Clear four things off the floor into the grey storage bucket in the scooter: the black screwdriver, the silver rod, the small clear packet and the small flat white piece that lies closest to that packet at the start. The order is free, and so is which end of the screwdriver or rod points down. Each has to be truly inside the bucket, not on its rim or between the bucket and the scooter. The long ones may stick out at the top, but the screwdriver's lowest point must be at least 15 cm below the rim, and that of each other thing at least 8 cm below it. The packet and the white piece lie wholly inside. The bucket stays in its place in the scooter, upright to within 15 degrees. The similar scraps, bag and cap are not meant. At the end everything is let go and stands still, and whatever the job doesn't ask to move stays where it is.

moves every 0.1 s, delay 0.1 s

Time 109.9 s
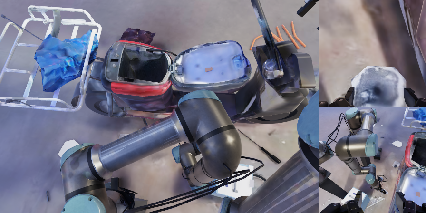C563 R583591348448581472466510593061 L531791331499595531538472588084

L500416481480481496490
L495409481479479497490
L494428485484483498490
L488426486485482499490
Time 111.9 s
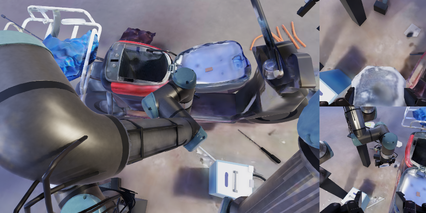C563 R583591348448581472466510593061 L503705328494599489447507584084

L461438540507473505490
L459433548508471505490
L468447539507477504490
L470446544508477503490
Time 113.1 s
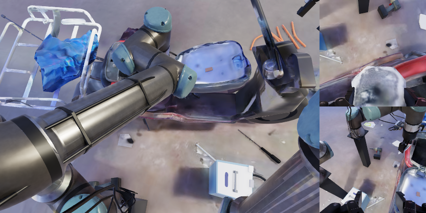C563 R583591348448581472466510593061 L481665361489599503409489540084

L491455561509484498490
L494460555508486497490
L496470544507490498490
L497477534505492498490
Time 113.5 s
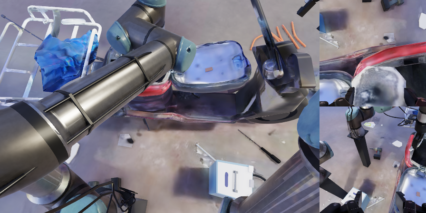C563 R583591348448581472466510593061 L479654376490599509404488526084

L498485523504495499490
L499491514502497499490
L499495508
L500497504
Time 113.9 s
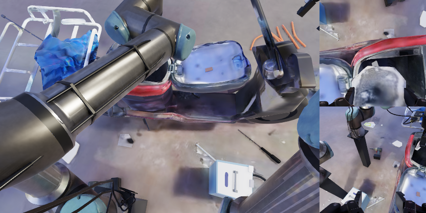C563 R583591348448581472466510593061 L478650382490599512403488520084

L500499502
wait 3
L500506503500498500490
L500525510499492499490
L498553521498482498490
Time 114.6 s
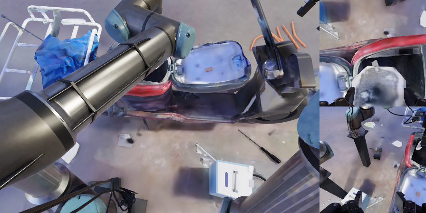C563 R583591348448581472466510593061 L478650383491599512403488519084

L495586531497472497490
L489619538495462496490
L490602531496468497490
L483622530495462496490
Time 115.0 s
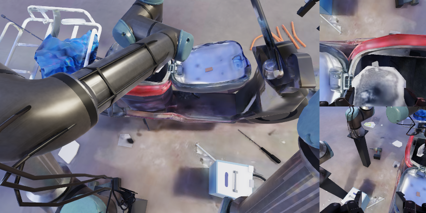C563 R583591348448581472466510593061 L477667389491599508400491500084

L475638525495458496490
L478613518496466497490
L471628513495461497490
L466634506495460498490
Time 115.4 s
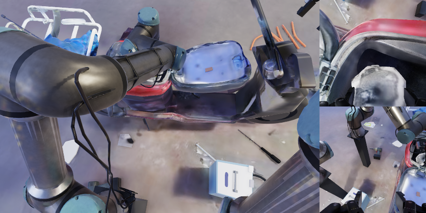C563 R583591348448581472466510593061 L472697396492600502405493469084

L472607502496468499490
L470608497495468499490
L471597493496471499490
L475580492496476499490
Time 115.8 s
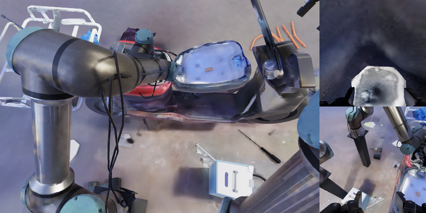C563 R583591348448581472466510593061 L465725397494600496418493443084

L482557493497483499490
L489535495498490500490
L494518497499495500490
L497509498
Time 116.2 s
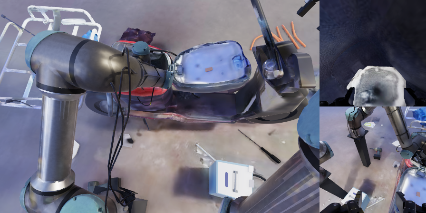C563 R583591348448581472466510593061 L460740395496600492428492431084

L499504499
hold
hold
hold
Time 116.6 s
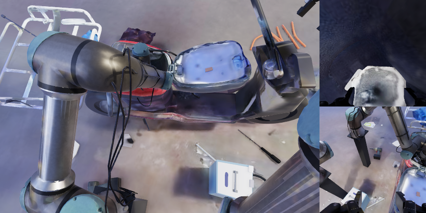C563 R583591348448581472466510593061 L460742395496600492429492430084

hold
hold
L500500499500500500514
hold
hold
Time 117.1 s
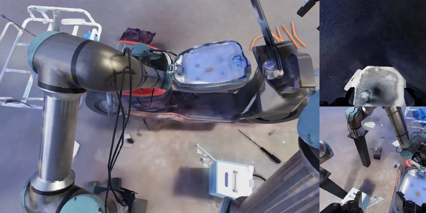C563 R583591348448581472466510593061 L460742395496600492429491430084

hold
hold
hold
hold
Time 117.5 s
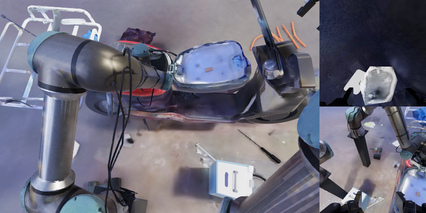C563 R583591348448581472466510593061 L460742394496600492429491430087

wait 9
L501494501
L503488502500502500500
L506476502500503500500
L509466502501505500500
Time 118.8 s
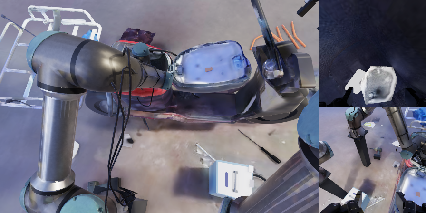C563 R583591348448581472466510593061 L460741395496600492429492430087

L512451501501506500500
L515439501502507500500
L518428499502508500500
L520419498503508499500
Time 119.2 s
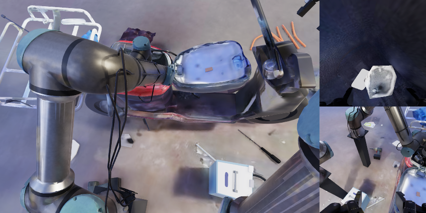C563 R583591348448581472466510593061 L463730396496600494426493433087

L522413497503507498500
L523410495504507497500
L518431496503505498500
L520431493503503496500
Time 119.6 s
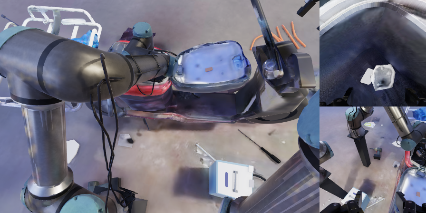C563 R583591348448581472466510593061 L468710396497600497422495438087

L521430491503501495500
L524427483501495492500
L527424477499490489500
L524434468495484486500
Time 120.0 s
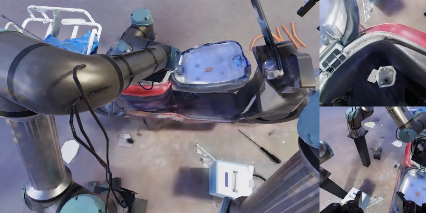C563 R583591348448581472466510593061 L473693394501600499421500438087

L520444462493480485500
L513455457490477484500
L507462454488476484500
L502465450487475484500
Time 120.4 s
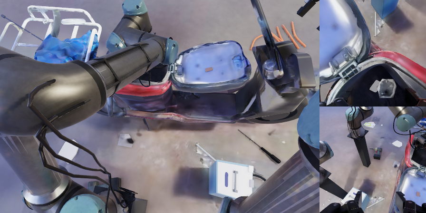C563 R583591348448581472466510593061 L479678386514599496432507427087

L499466448486475484500
L497465444485475484500
L495463442485475483500
L494460439485476483500
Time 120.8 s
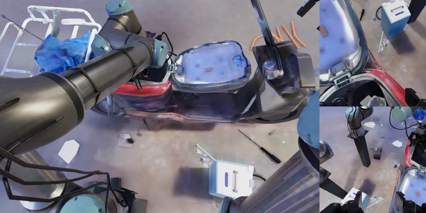C563 R583591348448581472466510593061 L480670374529595490449507414087

L493458437485476483500
L492458438485478484500
L492459439485479484500
L493463445487482486500
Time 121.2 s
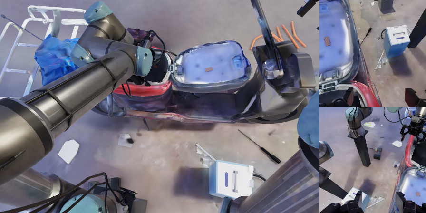C563 R583591348448581472466510593061 L479659359545589487468502405087

L493467451489485487500
L495475461491488490500
L496481469493491492500
L497488480495494495500
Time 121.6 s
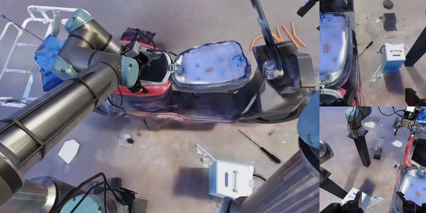C563 R583591348448581472466510593061 L478651347556582486481496402087

L498493487497496497500
L498497493
L498499496
L499500498
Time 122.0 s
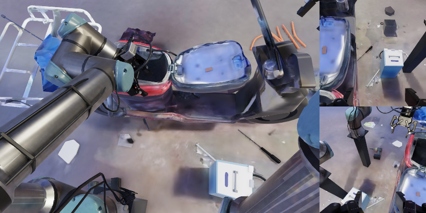C563 R583591348448581472466510593061 L478649344559579486484494401087

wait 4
L503508500499501501500
L512528498497502504500
L525560493494503509500
L539597483490504516500
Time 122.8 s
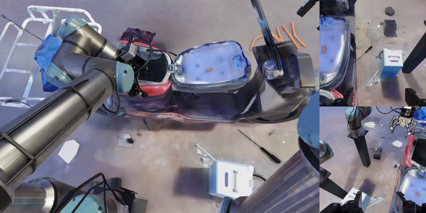C563 R583591348448581472466510593061 L478651343559579485485493401087

L549632468488506522500
L541612471490505519500
L541632455490506523500
L528598463493504518500
